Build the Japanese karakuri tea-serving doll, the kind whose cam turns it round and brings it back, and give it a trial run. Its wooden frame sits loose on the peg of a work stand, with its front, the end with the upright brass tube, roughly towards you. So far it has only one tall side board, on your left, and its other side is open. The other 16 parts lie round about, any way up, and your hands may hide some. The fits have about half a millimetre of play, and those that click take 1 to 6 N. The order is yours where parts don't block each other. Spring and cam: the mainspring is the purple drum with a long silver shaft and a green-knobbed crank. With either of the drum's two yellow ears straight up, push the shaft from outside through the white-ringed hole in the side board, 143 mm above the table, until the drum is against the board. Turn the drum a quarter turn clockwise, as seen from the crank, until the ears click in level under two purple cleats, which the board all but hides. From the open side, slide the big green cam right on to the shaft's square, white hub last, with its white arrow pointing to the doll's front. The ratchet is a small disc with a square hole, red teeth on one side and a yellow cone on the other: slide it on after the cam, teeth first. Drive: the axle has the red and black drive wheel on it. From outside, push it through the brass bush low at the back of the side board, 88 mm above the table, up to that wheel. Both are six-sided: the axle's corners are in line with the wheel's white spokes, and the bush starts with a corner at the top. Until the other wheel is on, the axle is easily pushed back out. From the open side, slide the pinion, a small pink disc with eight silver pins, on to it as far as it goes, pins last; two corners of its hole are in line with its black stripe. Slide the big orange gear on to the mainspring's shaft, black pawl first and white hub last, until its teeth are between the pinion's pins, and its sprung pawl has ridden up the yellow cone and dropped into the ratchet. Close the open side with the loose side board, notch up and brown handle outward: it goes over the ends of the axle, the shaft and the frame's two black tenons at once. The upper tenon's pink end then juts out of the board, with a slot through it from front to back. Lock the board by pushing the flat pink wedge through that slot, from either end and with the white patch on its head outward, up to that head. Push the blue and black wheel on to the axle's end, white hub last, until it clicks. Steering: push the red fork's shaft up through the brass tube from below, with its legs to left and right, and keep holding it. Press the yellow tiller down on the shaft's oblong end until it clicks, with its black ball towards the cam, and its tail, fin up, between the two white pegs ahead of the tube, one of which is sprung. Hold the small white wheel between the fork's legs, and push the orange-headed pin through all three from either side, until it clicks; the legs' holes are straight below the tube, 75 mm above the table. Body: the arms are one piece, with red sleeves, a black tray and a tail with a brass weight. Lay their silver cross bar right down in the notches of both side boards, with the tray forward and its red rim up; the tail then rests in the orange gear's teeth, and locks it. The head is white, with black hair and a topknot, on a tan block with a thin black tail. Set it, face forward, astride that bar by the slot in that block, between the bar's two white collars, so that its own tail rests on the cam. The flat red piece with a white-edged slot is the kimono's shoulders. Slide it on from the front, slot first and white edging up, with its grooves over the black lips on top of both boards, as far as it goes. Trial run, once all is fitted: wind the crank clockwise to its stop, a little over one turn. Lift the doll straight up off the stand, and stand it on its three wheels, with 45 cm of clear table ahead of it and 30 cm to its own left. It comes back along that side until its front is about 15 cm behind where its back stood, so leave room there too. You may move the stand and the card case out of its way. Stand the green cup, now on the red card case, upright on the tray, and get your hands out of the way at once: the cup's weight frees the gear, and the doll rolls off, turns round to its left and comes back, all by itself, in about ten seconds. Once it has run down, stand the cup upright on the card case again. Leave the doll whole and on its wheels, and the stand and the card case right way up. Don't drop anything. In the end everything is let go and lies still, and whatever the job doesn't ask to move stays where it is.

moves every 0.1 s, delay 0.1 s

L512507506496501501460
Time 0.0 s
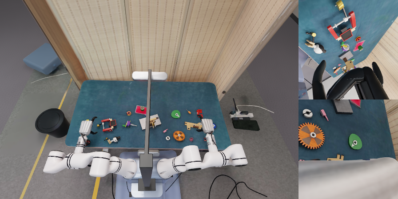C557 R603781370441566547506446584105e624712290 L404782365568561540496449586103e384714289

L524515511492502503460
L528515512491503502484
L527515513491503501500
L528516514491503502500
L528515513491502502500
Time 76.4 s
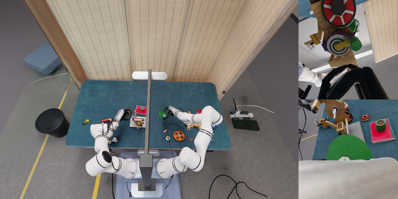C557 R538793392412546492511537592085e594690338 L473781387599487498497465594000e431734337

R477489487492508515490
R473492489492508515490
R471496491492507516490
R468502493493507517490
R467505498494507516490
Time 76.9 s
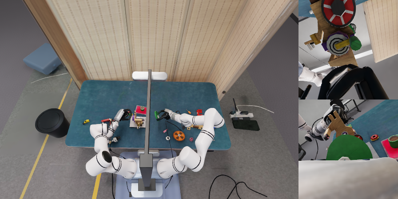C557 R522790386401515502510554583085e598697336 L473781387599487498497465594000e430734337

R480503501497504509490
R482504502498504508490
R479507503497506510490
R477507500496505511490
R489503503498503506490
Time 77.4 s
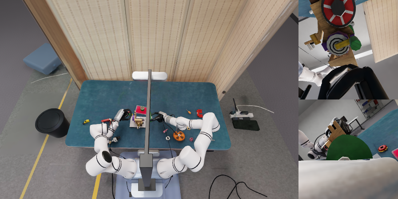C557 R510792386400498509506560579085e598710336 L473781387599487498497465594000e430734337

R492503503499502504490
R490503502499503505490
R489504500498503505490 Le495498499
R492503502498502504490 Le494498499
R494502503499502503490
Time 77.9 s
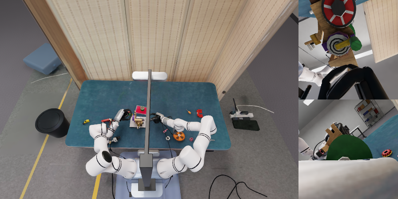C557 R504794386402489514503564577085e597719335 L472781387599487498497465594000e429734337

R494502502499502503490
R494503501499502503490
R495503502499502503490
R496502502499502503490
R499501501
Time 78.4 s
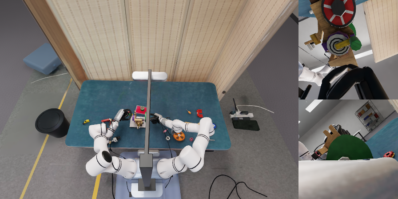C557 R500795387403484517502565576085e596723335 L473781387599487498497465594000e429734337

hold
hold
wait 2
R498500500498500500490 L503500499
R496499499496500500490 L506500499
R497500499497500499490 L506500499
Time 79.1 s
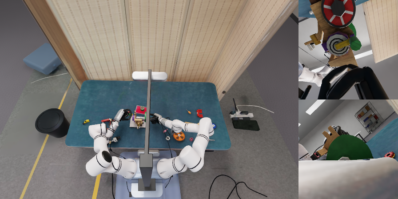C557 R499795387403483518502567574085e595723335 L473781387599487498497465594000e429734337

R497501499 L506499500
R495501499 L507499500
R494501499 L507500499
R494501499 L507500499
R495501500 L507499499
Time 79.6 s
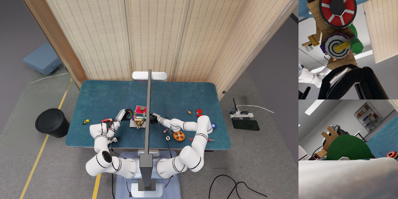C557 R497794387403484518502568573085e592722337 L476781387599487498497465594000e430734337

R496502500 L507499499
R495502500 L504500500
R494501501 L502500500
R495501500
R495502500
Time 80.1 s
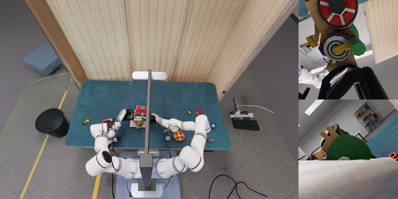C557 R494794387403484518502568573085e590722339 L477781387599487498497465594000e431734338

R494502501
R495501500
R495501500
R494501500
R494501500
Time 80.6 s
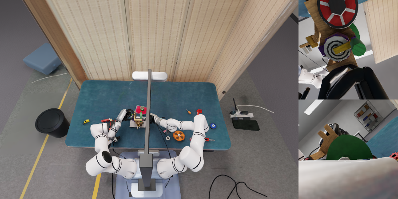C557 R491795387403484518502568573085e588722340 L477781387599487498497465594000e431734338

R495501501
R494501501
R494501500 Le495498499
R494500500 Le495498499
R493500500
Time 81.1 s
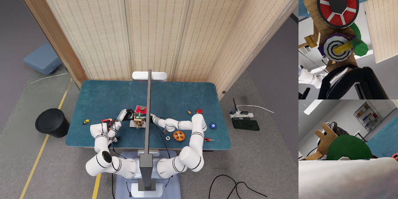C557 R488795387403484518503568573085e585723341 L478781387599487498497465594000e431734338

R494500500
R493500500
R492500500
R493499500
R494499500
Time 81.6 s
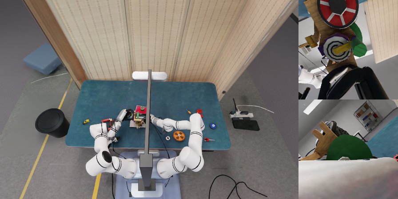C557 R484795387403484518503568573085e582723342 L477781387599487498497465594000e430733337

R493499500
R492499500
R495499500
R498499500
hold
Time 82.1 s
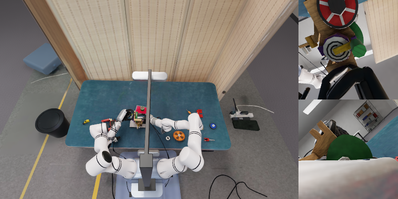C557 R482795387403485518503568573085e580723343 L477781387599487498497465594000e430733337

hold
R499499500500500501516 L486501501500500502500
R499500499500500501516 L471503501500499503500
R499500499500500500519 L463507503501498508540
R500501499500500500511 L465509503501498511540
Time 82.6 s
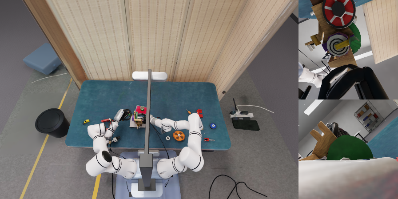C557 R482795387403484518503568573091e580724342 L470782387600490499498465594007e427733337

R501501499500500500506 L479505503501499507538
L480509503501499510521
L474515503501498516510
R506501498 L474518505501497519500
R512502498 L481519506500497519500
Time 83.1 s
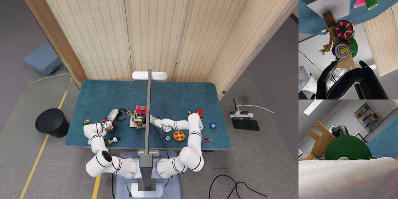C557 R482795387403484518503568573096e581724342 L457788389599513502503463593049e423730336

R520503498 L492520506498497518500
R524504496 L499521506498496518500
R530506495 L506523505497496518500
R532506493 L510524505496496517500
R535506494501499498500 L511523508495497517500
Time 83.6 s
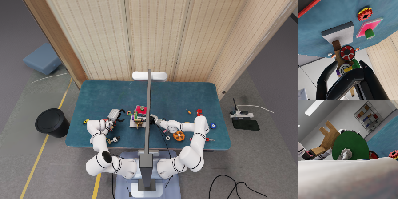C557 R494797385403483519502568573096e590725338 L454799393588548508509467594049e429725340

R536505494 L509522511495498517500
R522503497 L506512507497499509500
R521500497503500496500 L503511510495499508500
R529496495506498494500 L500516518493498513500e532488507
R527499499505500495500 L502509516495499509500e530492505
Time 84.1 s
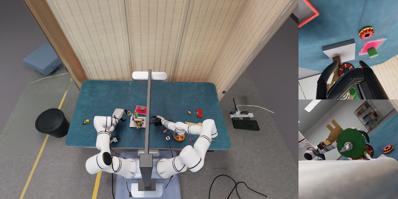C557 R510797382402488516505564577096e601722330 L456809400571570506512479597049e441720344

R525497498506499494500 L501510517495500510500
R529492496509498491500 L496514523492500513500
R529493501508499491500 L499508522494500510500
R527493499508499491500 L497508522494500510500e523496499
R532492497510498490500 L496512525492500512500e526500497
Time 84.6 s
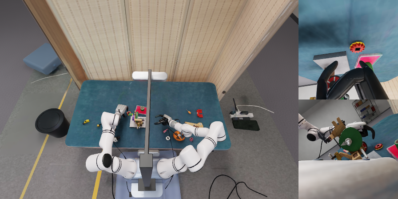C557 R522794381401498513510554584096e609717324 L455814408559581499514491599049e451716346

R529493498508499491500 L499509522494501511500
R528492499508499491500 L501505510497500505500
R532491498510498489500 L500502502
R530493499509499490500
R528491499509498491500
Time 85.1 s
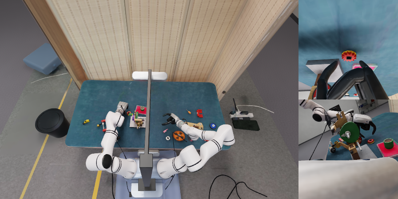C557 R537790380402514511515537592096e616710316 L454817415550587493514500599049e458716345

R531490498510498490500 Le507503498
R528492500508499491500 Le508503498
R527492499508498491500
R532490499510498489500
R529492498509499491500
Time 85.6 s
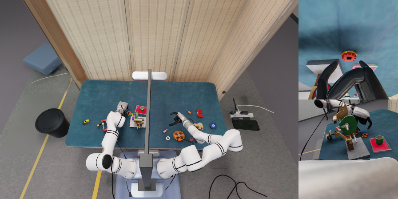C557 R554785378405531511516518597096e621705305 L454817415549587493515500599049e459717345

R528491499509498491500
R532490498510498490500
R529492499509499491500
R530493499508499491500
R531491500509498490500
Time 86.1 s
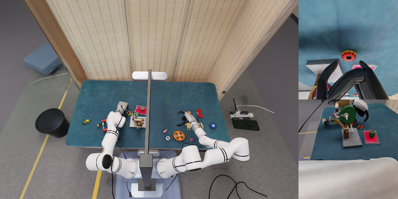C557 R566781377410542513514501599096e624702294 L455817415549587493515500599049e459717345

R530493500509499490500
R517496500505500494500
R515496500504500496500
R516495500505499495500
R518497500504500494500
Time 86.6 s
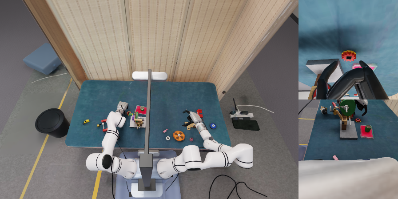C557 R577778376416551516511488599096e624700286 L455817415549587493515500599049e460717345

R514497501504500496500
R511497501503500497500
R510498501502500497500
R510497501503500497500
R511498501503500497500
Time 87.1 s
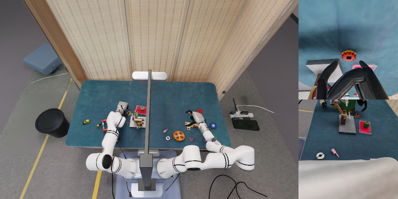C557 R582777376418555518509482598096e624699284 L455817415549587493515500599049e460717345

R510498500502500497500
R507499500502500497500
R504499501
R503500501
R502500500
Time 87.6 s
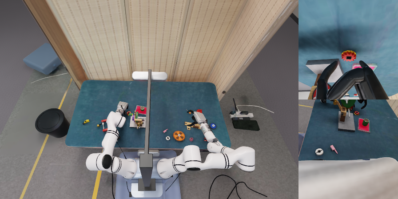C557 R584776376420557519509480598096e624699283 L455817415549587493515500599049e460717344

R502500500
R502500500
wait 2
L504507500
L508513499
L507515496
L505513496
L504510498
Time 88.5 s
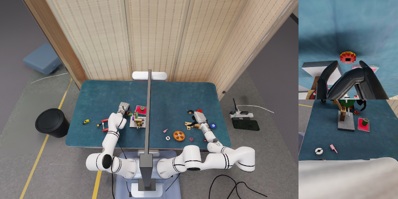C557 R584776376420557519509479597096e624699283 L458821415549587493515499599049e461721343

L503509498
L503509497
L501506497
L501506498
L501506499
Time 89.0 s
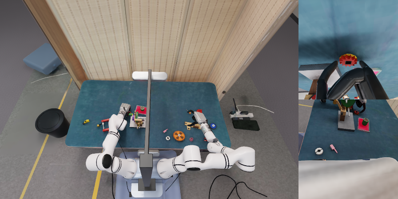C557 R584776376420557519509479597096e624699283 L459824415549587493515499599049e461724342

L501506498
L500505498
L499503498499500500491
L499502498499500500491
L498501499e503502498
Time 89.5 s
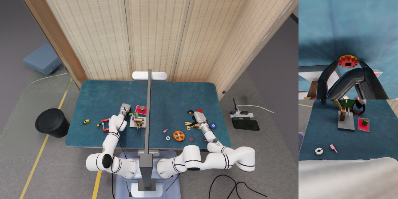C557 R584776376420557519509479597097e624699283 L460826415549587493515500599046e461725342

L498501499
L500501498
L500501499
L500501500500500499460
L500501500500500499460
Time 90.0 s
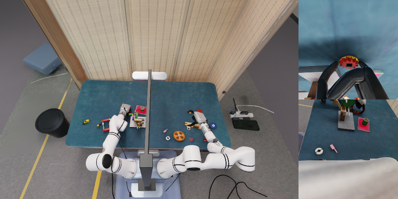C557 R584776376420557519509479597097e624699283 L460826415549587492515500599042e462725342

L499501499500500500466
L500501500500500500466
L500501500500500500466
hold
hold
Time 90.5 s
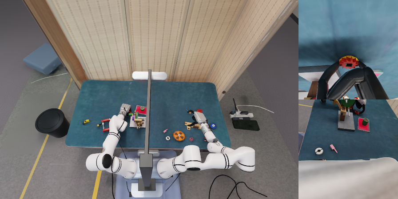C557 R584776376420557519509479597097e624699283 L460826415550586493515500599039e462725342

hold
R485498497496499506460 L500490499
R471497494493498511460 L500479499
R470497494494497510481 L502476503
R471497493494498511500 L506472505498499500490
R467496492493498512500 L508468503496498499490
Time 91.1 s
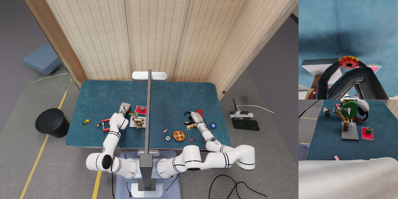C557 R575775374413547514509488599059e624698285 L460820414550586491515502599038e464718343

R470496492494497510500 L508469506498499499490
R472496493494497510500 L508471503496499500490
R471497493494498510500 L513467502493498499490
R469497493494498510500 L515462506493498499490
R472497493493497511500 L514463505493498499490e502462495
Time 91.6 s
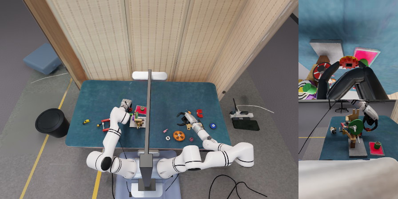C557 R561773371405532507507500600059e624698288 L465805414551584484512512599038e467701344

R474496494493497511500 L515464504493498498490e496464495
R477497495495497510500 L515464504493499500490
R485498497497499507500 L510474505497499499490
R487499497496499506500 L512473505499501497490
R483497497493498510500 L516472500497502496490
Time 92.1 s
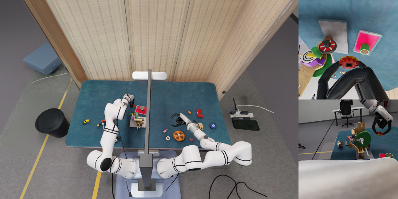C557 R550772369401514501503512599059e624702290 L472790414554580474510524596038e461684342

R482498496494497510500 L517467503498501495490
R486500497495497510500 L517468503500503492490
R486500497493497512500 L521469500502506490490
R490502498495497507500 L516475500503504491490
R489501498495497508500 L518476498504506490490
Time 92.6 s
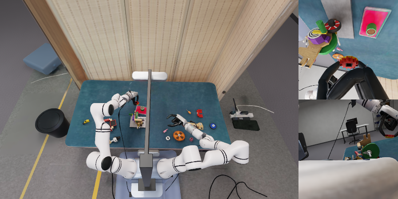C557 R542771367400493497495524597059e624705294 L482776414562573470520523595038e445677341

R487499498493497512500 L522474496505508488490
R490501497495497508500 L518477499504506490490
R490501497495498508500 L518478498505507490490
R486500497493498512500 L521476496505508488490
R488501497495497509500 L518479497504506490490
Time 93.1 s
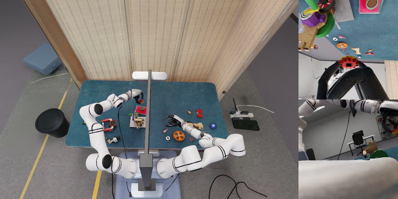C557 R536771366404472496486534593058e622707303 L493765411570562465537510592038e431679339

R489501497495497509500 L516479498504506491490e475514497
R487499497493498512500 L522476495505508489490
R489500497495498509500 L519479497502505488490e487510498
R488500498494498511500 L516484492504507490490e508488500
R484499498492497515500 L521478487504508486490e511482500
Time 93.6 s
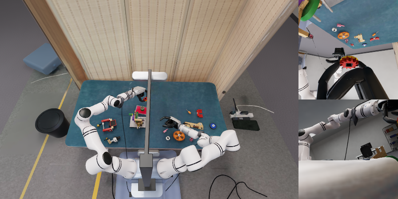C557 R531770365410456496477540589058e619712310 L501755409574555461549497587038e417692337

R482500496491496515500 L515483479509512490490e509473498
R483499497491497515500 L508490472510512492490e512454498
R483499497492497514500 L501498466511511495490e512426500
R483499497493497514500 L498499464512512496490e510402504
R488499498495499510500 L496499476509511497490e516393512
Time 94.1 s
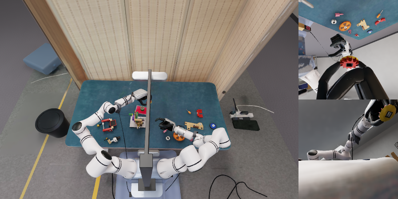C557 R522769364428431502459545579058e612723317 L505749394574553458561474574037e405713330

R488500497495499509500 L494500477510512498490e517394516
R487499499493498512500 L493499471512515497490e514394517
R488499498495498510500 L484493465517518500490e510418507
R488499498495498510500 L482488460517517499490e498458493
R486499498493498512500 L488493464515512499490
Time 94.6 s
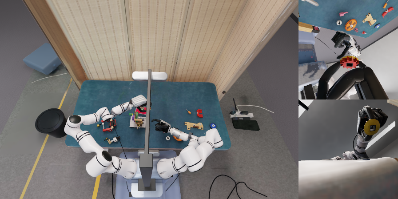C557 R517769363440420508450545574058e606732320 L503751383568558455571462560037e404695329

R487499497495498509500 L495497474509508498490
R490499499496499508500 L495500478507506499490
R491499499496499508500 L496499480508506499490
R491499498496499507500 L496499481507505499490
R493499499497499506500 L497499485506504499490
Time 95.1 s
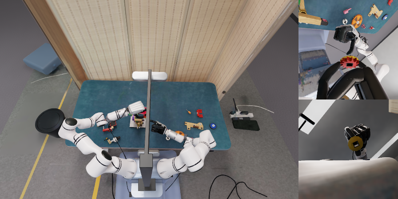C557 R511769362454413514441542569058e600740320 L500750370563564457577452542037e400695325

R494499500497499505500 L498499488504504499490
R496500499498499503500 L499499492503503500490
R495500499498499504500 L499499497
R493499499497499506500 Le496504496
R491499498497499506500 Le496505496
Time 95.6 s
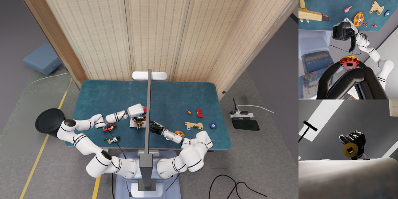C557 R509768362462409518436540565058e595744320 L499750365561566457579450535037e398695323

R492499499496499506500
R492499499496499507500
R495499499498499504500
R498500500
hold
